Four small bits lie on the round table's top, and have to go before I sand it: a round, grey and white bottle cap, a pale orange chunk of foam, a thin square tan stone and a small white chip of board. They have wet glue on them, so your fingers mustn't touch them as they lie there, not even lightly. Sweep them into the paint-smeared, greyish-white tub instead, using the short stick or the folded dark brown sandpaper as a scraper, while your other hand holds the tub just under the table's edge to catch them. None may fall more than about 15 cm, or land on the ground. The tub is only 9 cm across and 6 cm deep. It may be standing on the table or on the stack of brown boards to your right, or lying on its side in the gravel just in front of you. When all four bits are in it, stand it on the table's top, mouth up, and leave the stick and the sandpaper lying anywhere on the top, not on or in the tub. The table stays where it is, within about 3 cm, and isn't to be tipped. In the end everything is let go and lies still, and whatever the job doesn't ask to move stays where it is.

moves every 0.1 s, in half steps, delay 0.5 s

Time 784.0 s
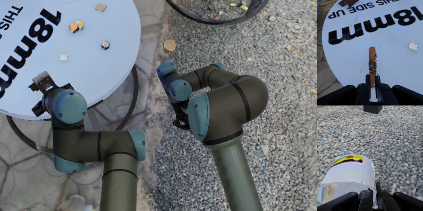C568 R532894380537574443417498444007 L414772368459580543575503566010

R459446525493482546493
R456442526494480550493
R452434529498476553493
R449428531501474555493
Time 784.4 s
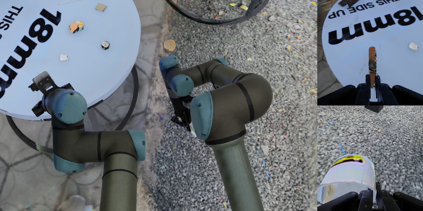C568 R528889383528576442422482439007 L414772368459580543575503566010

R449422533503474558493
R450416535505472560493
R450412535509470561493
R452408538513470560493
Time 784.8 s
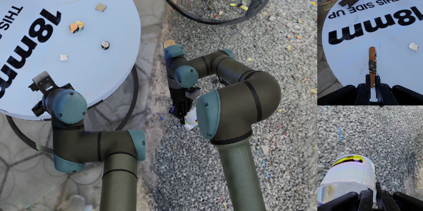C568 R520879387512580441439459432007 L414772368459580543575503566010

R452404538517470560493
R456402538519470559493
R456402536522470557493
R461402535524472554493
